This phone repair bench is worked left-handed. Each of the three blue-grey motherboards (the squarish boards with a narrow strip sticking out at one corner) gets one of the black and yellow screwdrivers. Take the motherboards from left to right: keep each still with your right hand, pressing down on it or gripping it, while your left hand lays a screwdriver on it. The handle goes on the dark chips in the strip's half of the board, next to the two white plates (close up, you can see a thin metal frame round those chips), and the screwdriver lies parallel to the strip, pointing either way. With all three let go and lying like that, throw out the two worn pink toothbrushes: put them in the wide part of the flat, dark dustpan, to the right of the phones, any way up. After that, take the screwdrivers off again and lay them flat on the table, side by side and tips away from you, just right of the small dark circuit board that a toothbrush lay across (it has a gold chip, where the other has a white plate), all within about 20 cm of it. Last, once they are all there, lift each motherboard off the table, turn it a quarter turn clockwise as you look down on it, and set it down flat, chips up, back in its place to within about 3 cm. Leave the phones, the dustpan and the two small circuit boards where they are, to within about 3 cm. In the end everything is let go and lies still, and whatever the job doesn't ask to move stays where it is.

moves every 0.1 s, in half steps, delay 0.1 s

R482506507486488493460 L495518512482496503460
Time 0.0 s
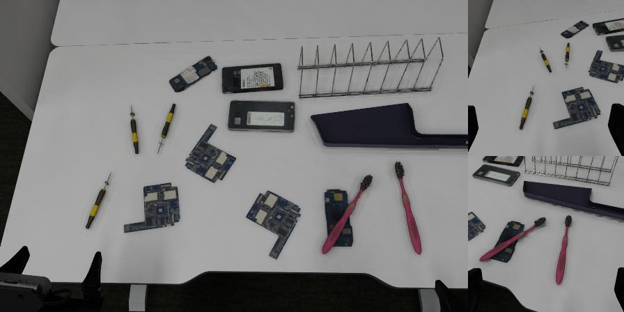C565 R569661276478558579596500527100 L423653283501545589599513492100

R467514514471476488460 L489534525464492508460
R436524528449456479460 L481560545436490510460
R410530537434442474460 L473576556417490513463
R385536549432432476460 L472582564410494509477
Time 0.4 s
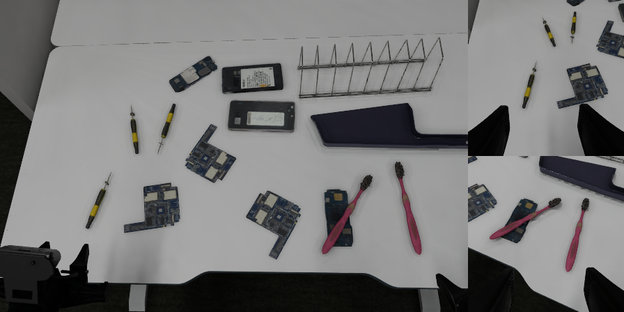C565 R561665279472579555589500545036 L421663289495572569599515492036

R371542556435428480470 L468580568412496507492
R360548565445428491486 L467582576418502503500
R350550567454428499500 L471588584422506499500
R346552569469434510500 L467600592430510494500
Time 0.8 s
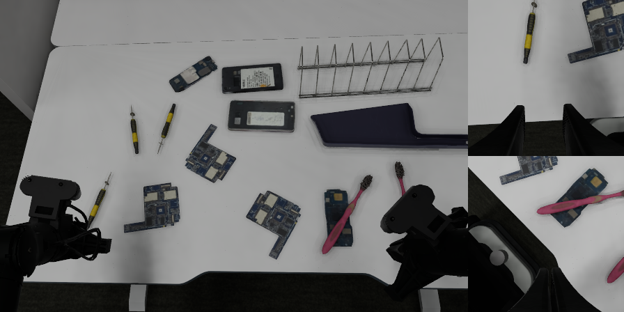C565 R539673289466594510565515575003 L415678300491597523598513485029

R344552570479438517500 L464610598436512494500
R344552572489444523500 L464608596451514493500
R344552572498448528500 L465602590466514494500
R344552570504454532500 L472578570478512495500
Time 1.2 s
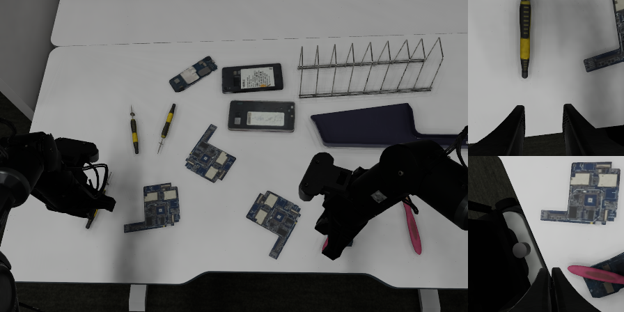C565 R514682301458590487535529589003 L410697315495599489597502476029

R346554569510456533500 L477560553486510497500
R344554570516460535500 L488532531494506498500
R346552569520462537500 L493514514
R346552569526464538500 L496504506
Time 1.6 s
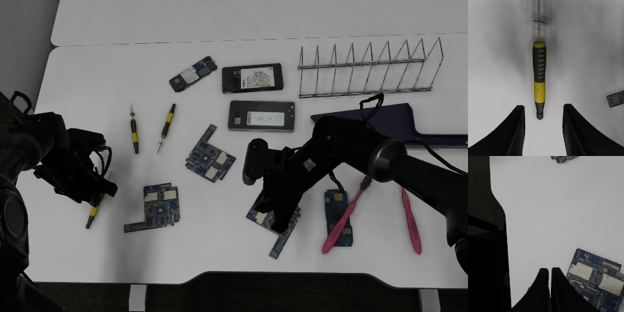C565 R488692313445581482508527596003 L407704321496599484596499472029

R346552569530468540500 L496502504
R354548565532472538500 L496502504
R363546560532476536500 L496502504
R394534544528482528500 L496502504
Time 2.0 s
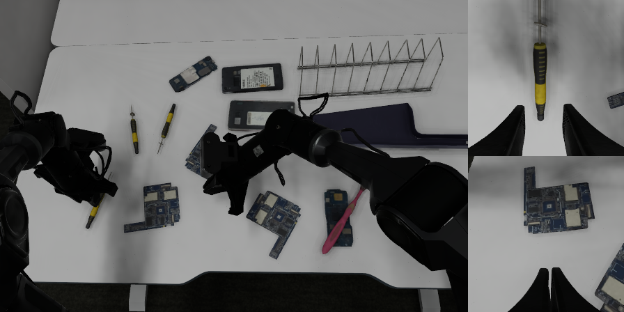C565 R463701326431571485488509599003 L407705321497599484596499472029

R420526533523486523500
R455514517513492513500
R478506505506496508500
R492502498
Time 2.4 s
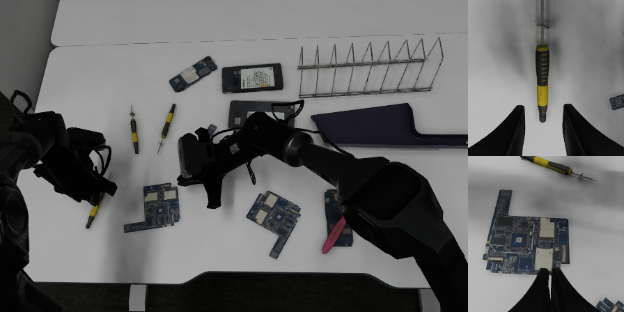C565 R454704330425565489483497598003 L407705322496599484596499472029

R494502498
R496502496
R496504496
R496504496
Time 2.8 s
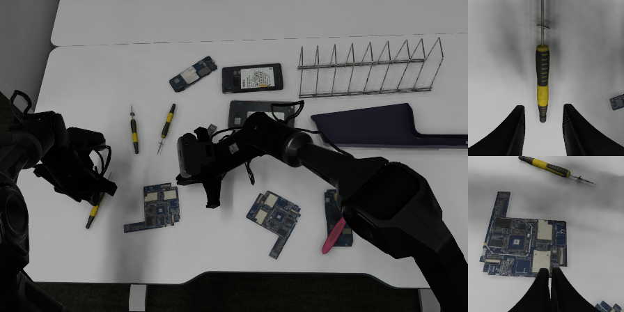C565 R454704330425565489482497598003 L407705322496599484596499472029

R498502496
hold
hold
hold
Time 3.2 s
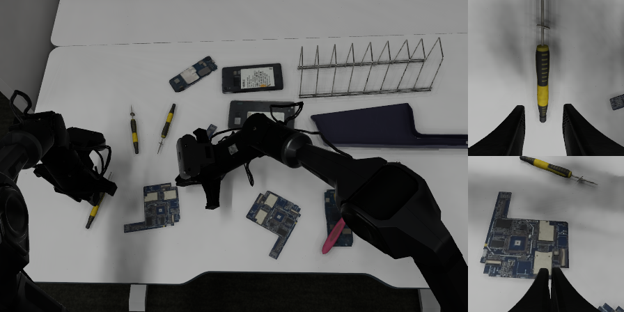C565 R453705330425565488482497598003 L407705322496599484596499472029

hold
R482516499 L500520500
R464532496 L500540502
R456540495 L498554500
R458542495 L500558492
R474526500 L501546488
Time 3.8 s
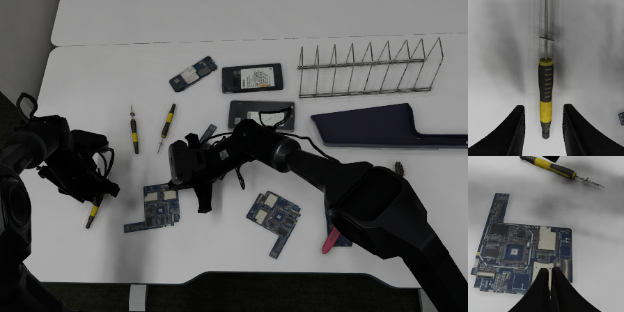C565 R447710328425564487480496598003 L406712323496599485596499471029

R490512505 L501534488
R498502506 L501518488
R500500508 L501510488
R502502506 L501506488
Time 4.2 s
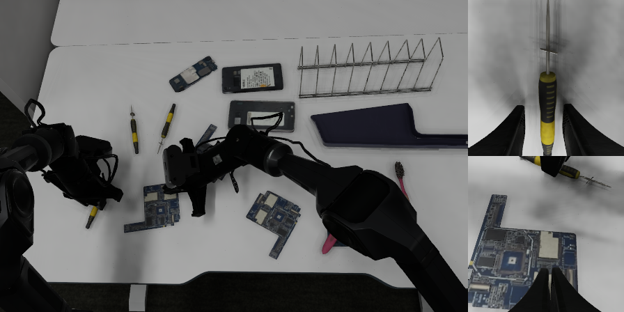C565 R445711328424564487481497598003 L406715323496599485596500471029

R502502506 L501504488
R502504504 L501504488
R502502502 L503504488
L501504490
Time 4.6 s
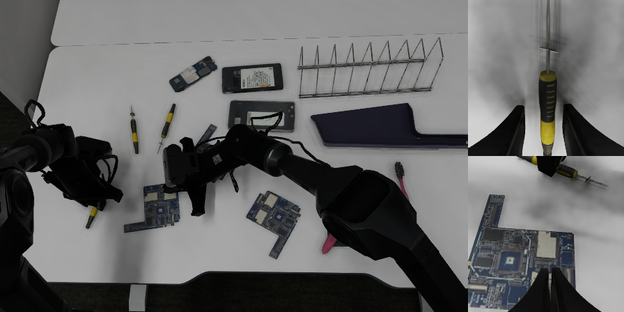C565 R445712329425565488482497598003 L406716322496599485596499471029

L502502494
hold
hold
hold
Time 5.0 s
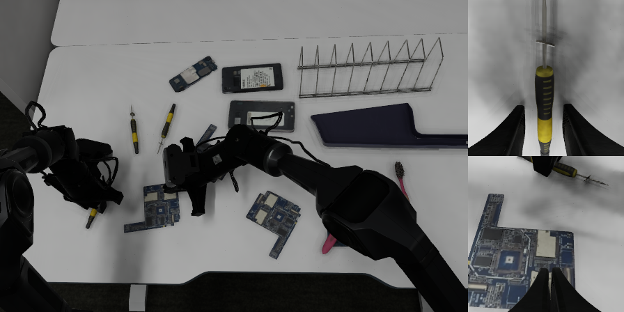C565 R445712329425565488482497598003 L407716321496599484596499471029

L500500500500500500478
L500500500500500500478
L500500500500500500492
hold
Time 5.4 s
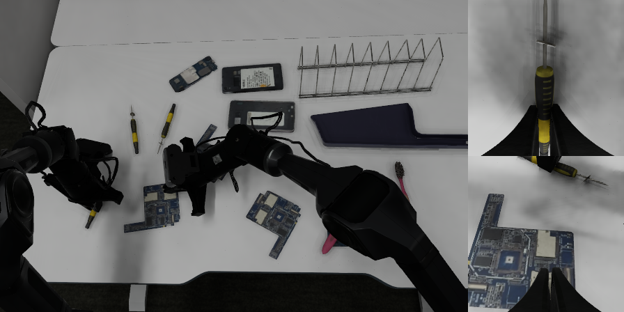C565 R445712329425565488482497598003 L407716321496599484596499472009

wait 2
R502516500 L500488500
R504534500 L500476500
R506540498 L512452499500482500500
R508540494 L522430499500464500500
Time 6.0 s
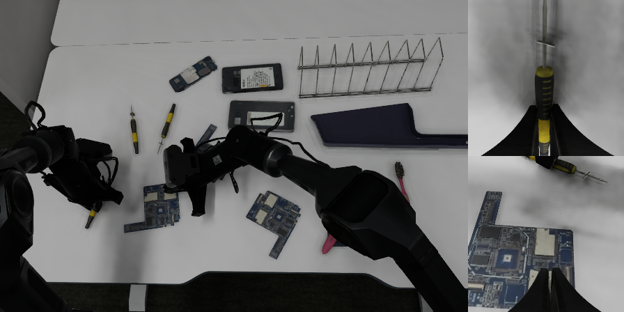C565 R445714329425565488482497598003 L407714321496598483596499473009

R508534494 L540436498500434500500
R508530494 L556452499502410500500
R508528494 L568470498502396500500
R508528494 L572478496502390498500
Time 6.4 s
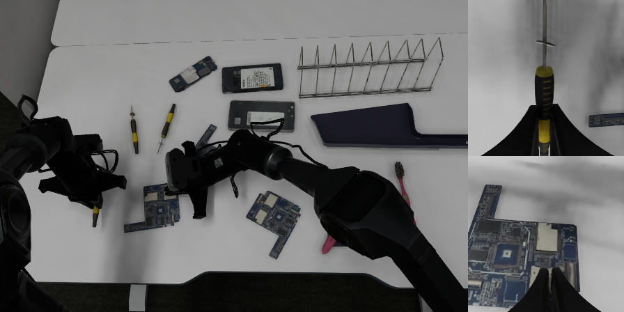C565 R445715329424563489482495598003 L414706320503599484597501525009

R510528493 L572484492500390498500
R509528491 L572486490500390498500
R509528491 L572488494500390500500
R510528493 L570490498502388500500
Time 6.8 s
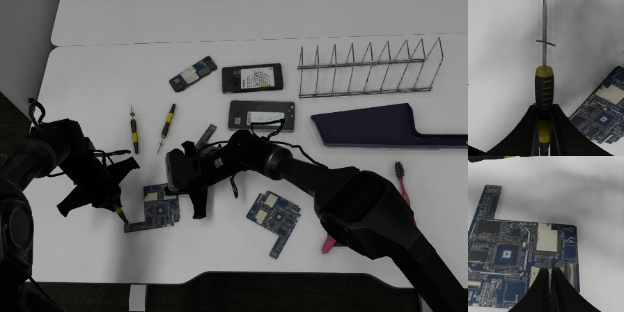C565 R445715329423563489482495598003 L424705318510598485570504571009

R508528494496498496500 L570494500504388500500
R508526494 L570498500504388500500
R508524494 L566506500504396498500
R508522494 L560514500504402498500
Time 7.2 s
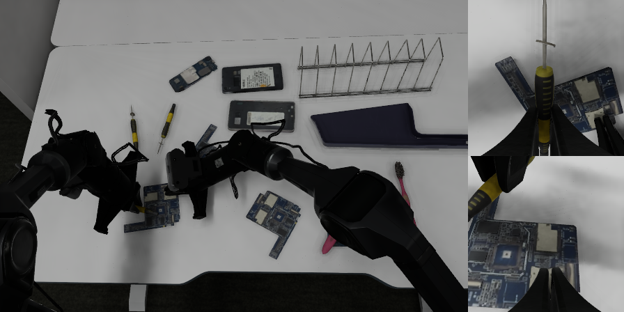C565 R445716329423563489482496598003 L434706316514599493516505599009

R506520494 L540532502504436498500
R506520494 L524546505504466498500
R506520494 L512542505502488498500
R506520496 L508534504
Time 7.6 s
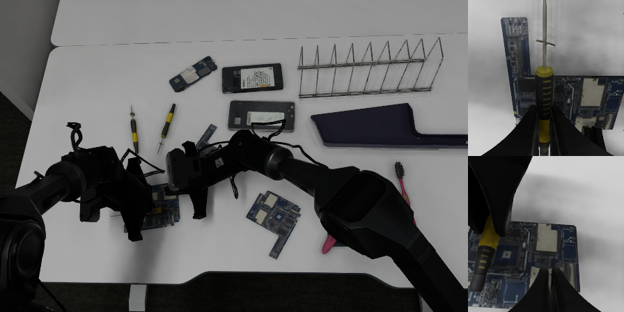C565 R445716329423563489482496598003 L438712317514599499487503599009

R506520494 L506516504
R506520494 L506506502
R506520494 L506502500
R506520494 L506502500
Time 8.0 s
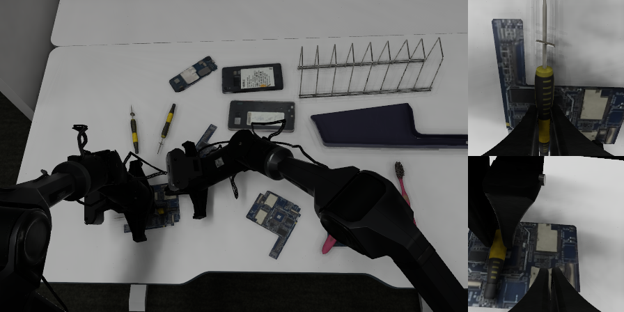C565 R445716329423563489482496598003 L439714317515599499486503599009

R506520494 L506502498
R506520496 L506500498
R506520496 L504500500
R506520494
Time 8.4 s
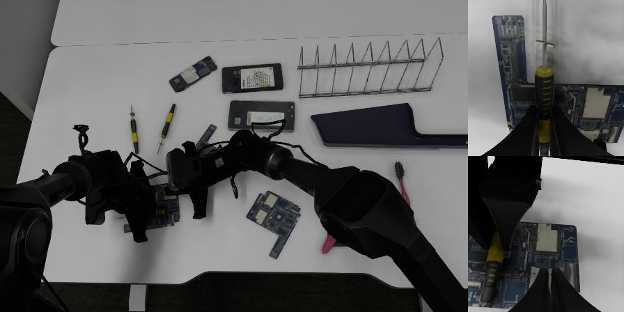C565 R445716329423562488482496598003 L439714317515599499487503599009

R506520494
R506520496
R506520494
R506520494
R506520494
R506518496 L500498500500500500520
R506518494 L500498500500500500520
R506518496 L500488500500500500511
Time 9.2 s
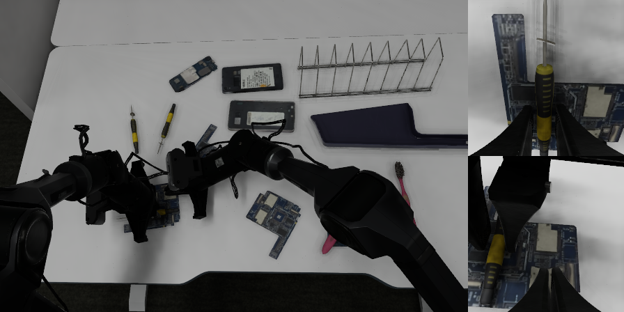C565 R445716329423562488482496598003 L439714317515599499487503599027

R506520496 L500478502
R506520494 L487454525502512506500
R506520494 L475434548501524510500
R506520496 L453442587503548522500
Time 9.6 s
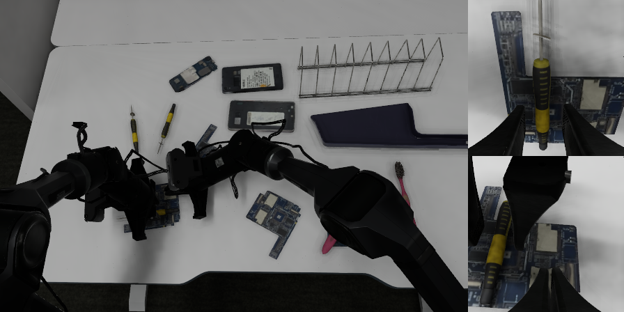C565 R445716329423562488482496598003 L439710320514599498492503600028

R506520494 L435460612504570532500
R506518494 L435480610508586540500
R506520494 L442490598511592543500
R506520494 L455492581517594543500
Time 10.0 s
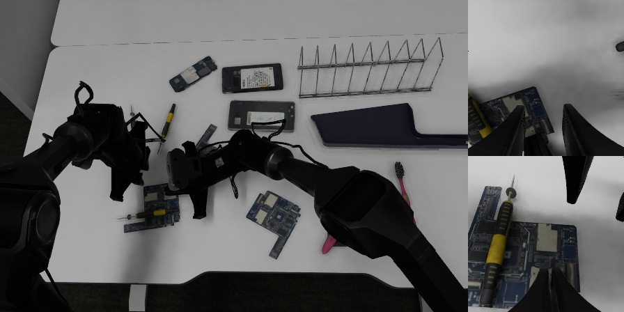C565 R445716329423562488482496598003 L430706338496600502534500594028

R506520496 L468490572520596541500
R506520494 L478488571528598534500
R506520494 L483488577536598530500
R498490500 L486490567536592524500
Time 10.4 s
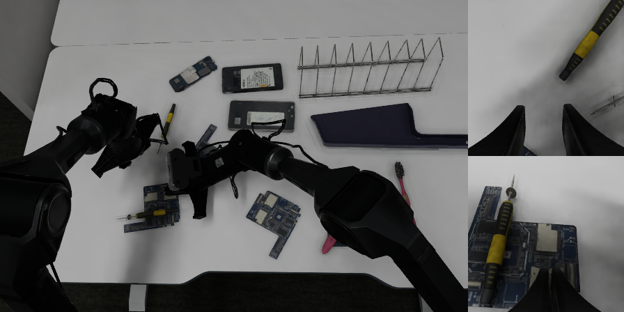C565 R445716329423562488482496598003 L426706348482596520578502562028

R490460505 L488486563537586520500
R483438509 L491482553531566512500
R477420513 L491480543527548508500
R483398513 L494480526516528505500
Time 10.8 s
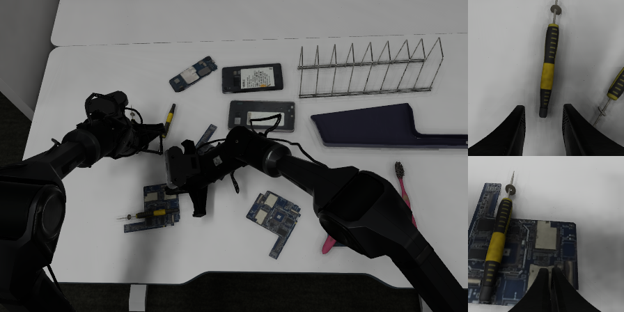C565 R445714330427567486481500598003 L425707356489590542597501524028

R491378511502502506500 L495482516510514501500
R540384528500502508500 L495484510506504502500
R585392551499504510500 L494484506
R624414569497506510500 L496484506506498500500
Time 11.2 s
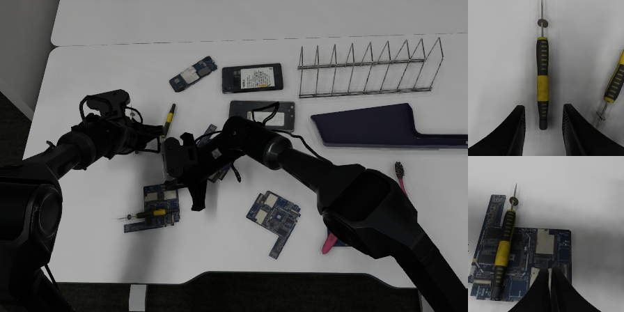C565 R451707331428568484481503598003 L425706357490590543598501520028

R641432578497508510500 L496486506506498500500
R628436570499508510500 L496488506
R612436559499504510500 L496494504
R581436545501502512500 L498496502
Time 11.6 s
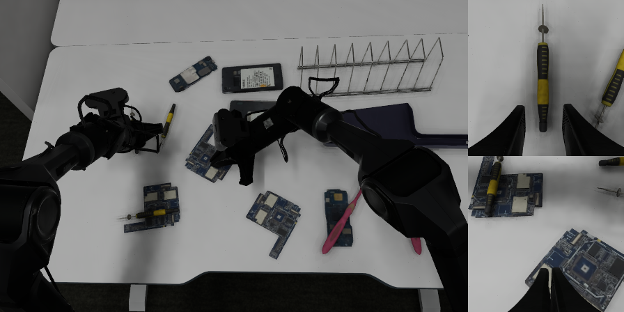C565 R476706343427567485488509599003 L425705358490589545598501520028

R558436535503500510500
R527438520507500510500
R505438512507500510500
R492440508508498508500
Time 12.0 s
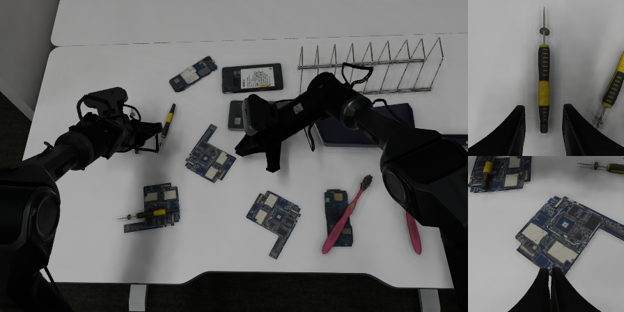C565 R484706346426566484489511599003 L425704358490589545598501520028

R488442507508498508500
R488440507509498509500
R489442509509498509500
R491450509506500508500
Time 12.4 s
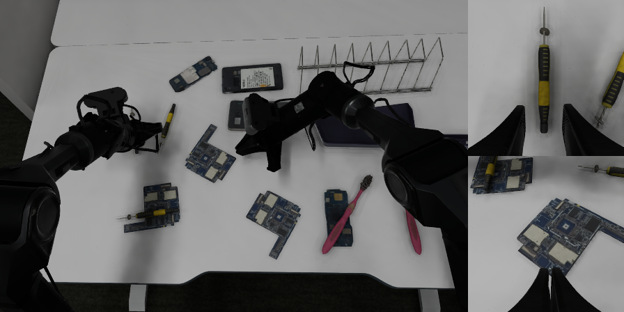C565 R484703346426565484488510599003 L425704358490589545598501520028

R492466506504500506500
R494482504
R498492502
hold
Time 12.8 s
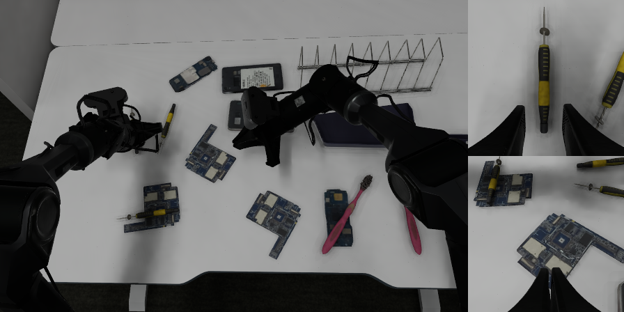C565 R483698347424564486487507599003 L425704358490589545598501520028

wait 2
R490516501 L497518514
R482532499 L496536528
R470556500 L492550537
R462580498 L492556539
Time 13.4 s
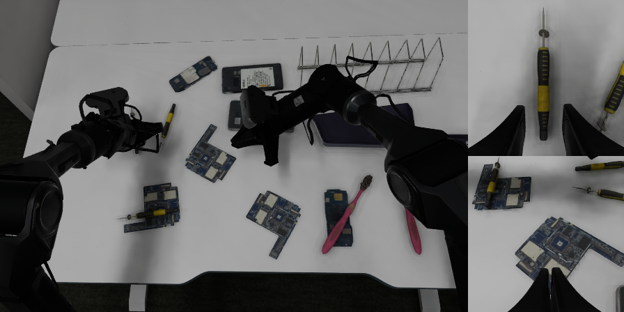C565 R480701347423563486488507599003 L424710361490589545598501520028

R466578496 L494544530
R472566498 L495532524
R484542499 L497516516
R492526502 L497508512
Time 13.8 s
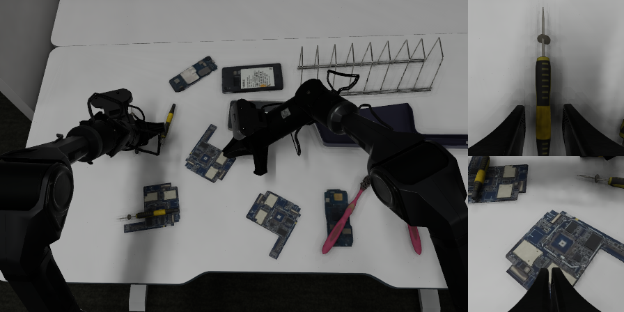C565 R476709347424563485488508599003 L424714364490589545598501520028

R496518500 L496504508
R498516500 L498506506
R498516500 L498506506
R498518498 L498506506
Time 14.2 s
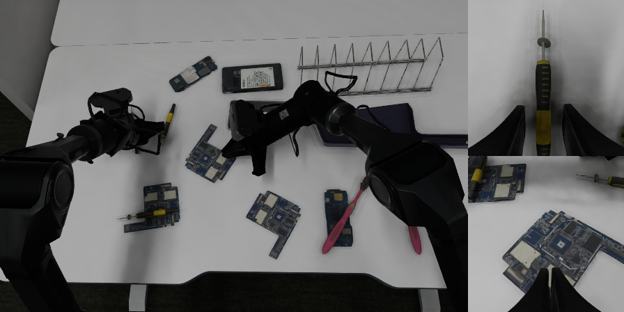C565 R476710347424563486488508599003 L424715364490589545598501520028

R498514498 L498504504
R500510498
R500506500
hold
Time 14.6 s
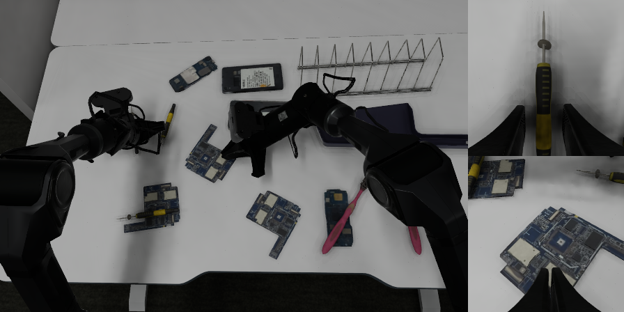C565 R476711347424563486488507599003 L423715365490589545598501520028

hold
hold
hold
hold
L500500500500500498478
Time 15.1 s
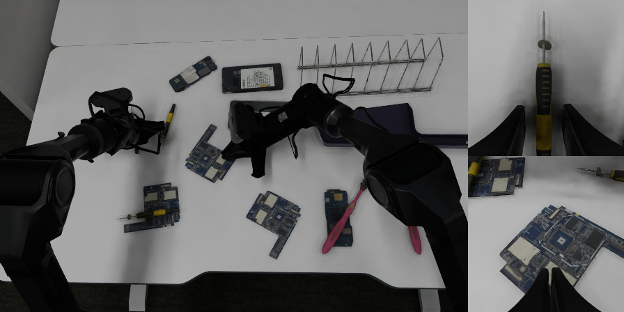C565 R476711347424564486488507599003 L423715365490589545598501520028

L500500500500500498478
L500500500500500500491
hold
hold
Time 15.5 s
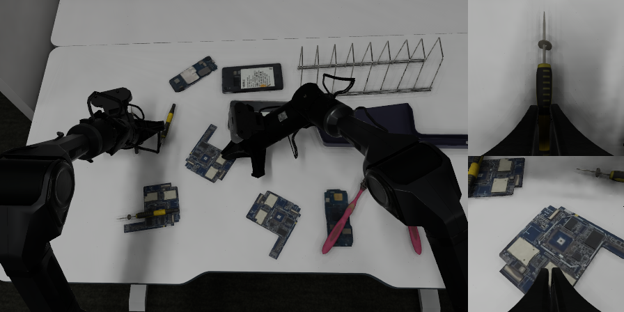C565 R476711347424563486488507599003 L423715365490589545598500521009

hold
R502516498 L502490500
R504532498 L502480500
R506538498 L516454493500510500500
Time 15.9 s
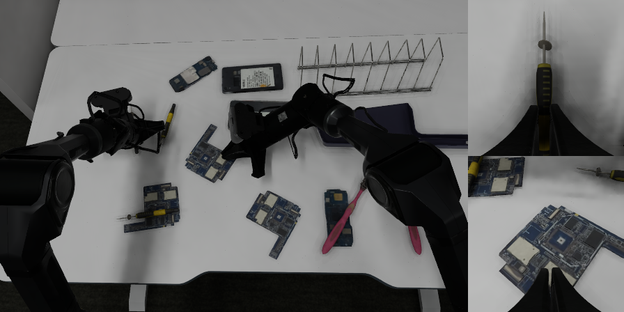C565 R476713347424563486487507599003 L423715365490589545598500521009

R508538496 L529428488500518498500
R508532496 L563432478502534496500
R508528496 L590452469500548494500
R510526495 L604476462500556492500
